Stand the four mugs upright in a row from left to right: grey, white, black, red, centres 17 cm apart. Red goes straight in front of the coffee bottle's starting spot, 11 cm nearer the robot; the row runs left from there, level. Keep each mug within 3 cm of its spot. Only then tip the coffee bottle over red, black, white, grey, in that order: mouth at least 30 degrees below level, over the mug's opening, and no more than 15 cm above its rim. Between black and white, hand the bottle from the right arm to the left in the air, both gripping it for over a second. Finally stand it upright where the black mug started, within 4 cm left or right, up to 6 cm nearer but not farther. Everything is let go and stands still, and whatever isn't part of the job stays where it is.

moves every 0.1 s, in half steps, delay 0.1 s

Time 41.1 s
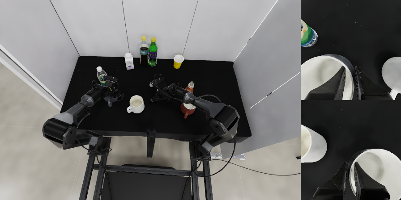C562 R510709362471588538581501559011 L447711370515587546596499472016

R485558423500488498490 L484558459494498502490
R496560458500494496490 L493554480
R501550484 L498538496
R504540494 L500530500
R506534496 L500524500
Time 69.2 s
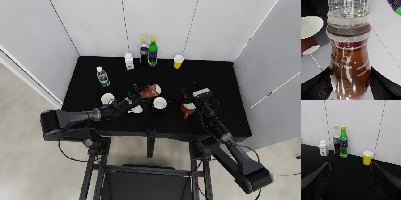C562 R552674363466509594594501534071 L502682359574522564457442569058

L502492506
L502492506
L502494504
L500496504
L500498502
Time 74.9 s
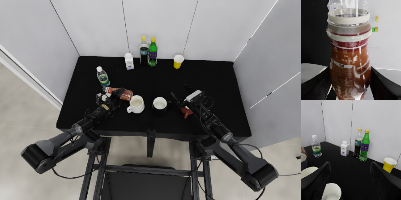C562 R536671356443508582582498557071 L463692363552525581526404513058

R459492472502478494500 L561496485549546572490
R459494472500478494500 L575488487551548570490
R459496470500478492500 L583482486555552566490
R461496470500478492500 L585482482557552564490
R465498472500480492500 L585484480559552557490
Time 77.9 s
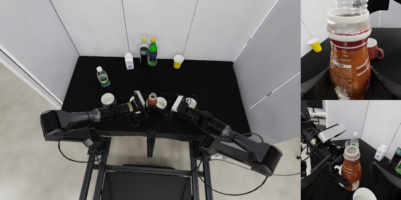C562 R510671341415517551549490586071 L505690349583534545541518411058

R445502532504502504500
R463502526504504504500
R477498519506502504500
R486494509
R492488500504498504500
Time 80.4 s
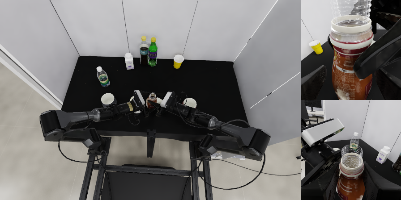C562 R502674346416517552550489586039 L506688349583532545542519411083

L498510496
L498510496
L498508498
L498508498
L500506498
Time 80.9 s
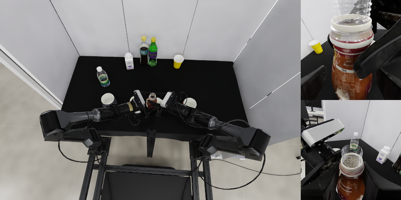C562 R502674346416517552550489586039 L506689349583533545542518411083

L500504498
L500504498
hold
hold
hold
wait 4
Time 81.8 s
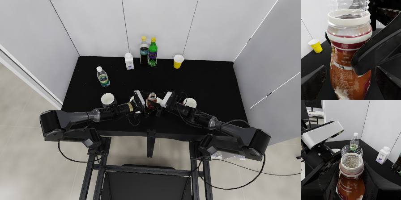C562 R502674346416516552550489586039 L505689349583533545541518411083

L486492493
L471484485
L431474475500496500506
L399466468498492500506
L376470511492470500500
L368478558484452499500
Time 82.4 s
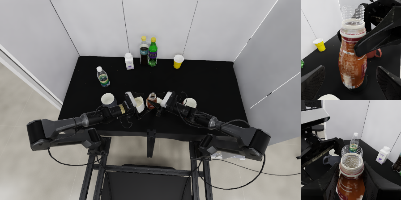C562 R502674346416516552550489586039 L491683345581533549546517413088

R513498515498506498490 L363482580480438497500
R525496531496512498490 L357482578478432493500
R559496565494528500490 L355476564479430489500
R588498596492542498490 L354472550481430487500
R613508615490552498490 L385476529487446487500
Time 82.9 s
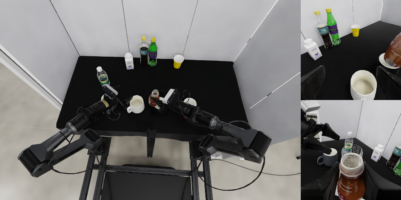C562 R509673355423518561561491579039 L462681360551540576582504443088

R623516619488556501490 L415480516492460490500
R625538615490556502490 L454484506496478494500
R623556615490554502490 L478486503500490496500
R623564619490552500490 L492486502
R621564619490552500490 L496486502
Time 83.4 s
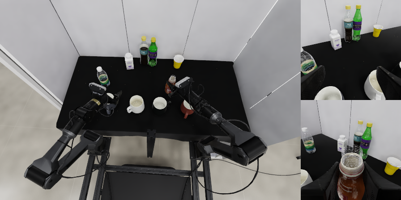C562 R534678379452522585587496550039 L452679361540541582590498457088

R623556619492550500490 L496488504
R627544621494550502490 L496488504
R633536618496548502490 L496488502
R637538612496546502490 L498490502
R639542602496544502490 L498494502
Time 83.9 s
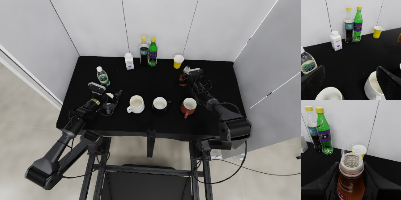C562 R557688401480527594598499521039 L451678361539540583591498458088

R640548596494542502490
R607558573496532500490
R576566553498522500490
R541562532500512500490
R523554519
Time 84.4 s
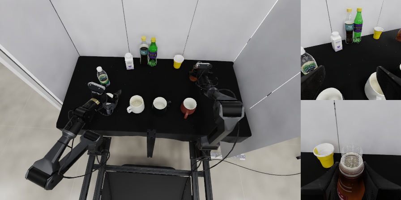C562 R579700417502531595600501497039 L451678362539540583591498458088

R515536511
R510526508
R510516504
R510510500
R510508500
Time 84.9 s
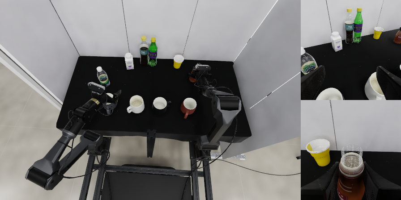C562 R579704419503530595600501497039 L451678362539540583591498458088

R510508500
R510508498500502498528
R510508498498502498528
R508508498498502498524
R504514496494500500505
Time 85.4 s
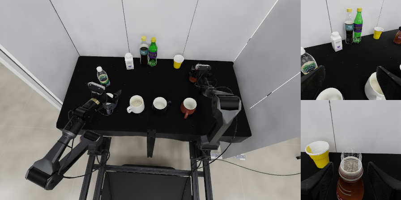C562 R580703420503528596600501496063 L451678362539540583591498458088

R502514496
R502514496
R498514496
R498512496
R498508498
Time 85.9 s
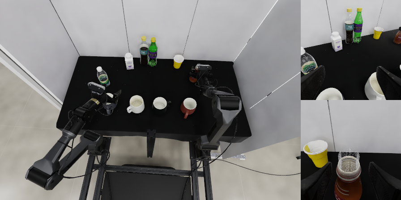C562 R581704419504529596600500496066 L451678362539540583591498458088

R498508498
R498506498
R500504498
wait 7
R500492492
R499486480
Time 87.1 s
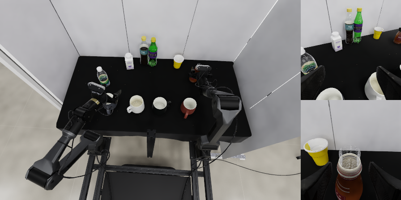C562 R581705419503531595600500496066 L451678362539540583591498458088

R498470454
R497454432
R496448418
R496452412
R497464430
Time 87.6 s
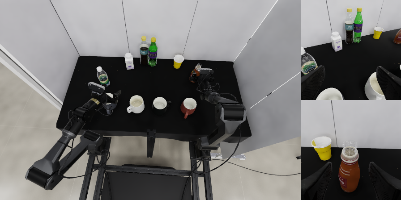C562 R580699405503531595600500496066 L451678362539540583591498458088

R498476448
R499484474
R499488488
R500490496
R500490498
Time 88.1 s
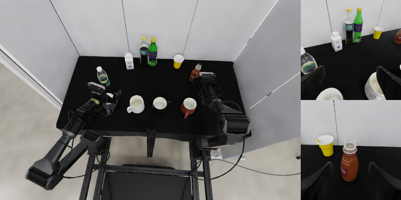C562 R580697399503531595600500496066 L451678362539540583591498458088

R500490498
R500490498
R500492498
R500496500
hold
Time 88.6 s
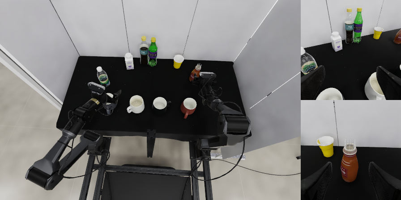C562 R580696399503530595600500496066 L451678362539540583591498458088

hold
hold
hold
hold
hold
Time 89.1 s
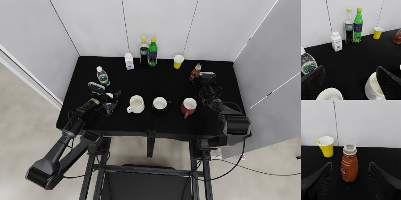C562 R580696399503530595600500496066 L451678362539540583591498458088

hold
hold
hold
hold
hold
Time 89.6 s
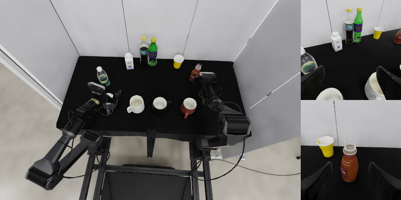C562 R580696399503530595600500496066 L451678362539540583591498458088

hold
hold
hold
hold
hold
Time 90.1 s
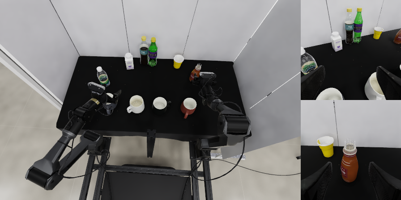C562 R580696399503530595600500496066 L451678362539540583591498458088

done
